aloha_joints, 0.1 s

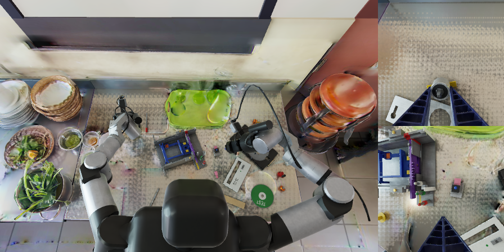R joints -75 -89 69 -112 -110 53 -73, 381 -202 162, 22 44 -87, 35 -87 -35, 0. L joints -68 45 -70 -52 37 49 30, 633 360 32, 63 33 -70, 27 -94 -20, 28. Camera 44 -2 1171, 41 -2 -91, 0 -100 2
[-1.194, 0.782, -1.228, -0.901, 0.644, 0.858, 0.519, 0.27, -1.304, -1.559, 1.203, -1.953, -1.927, 0.927, -1.278, 0.00]

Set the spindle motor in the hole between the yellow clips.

[-1.251, 0.876, -1.213, -1.117, 0.704, 1.020, 0.551, 0.00, -1.304, -1.559, 1.203, -1.953, -1.927, 0.927, -1.278, 0.00]
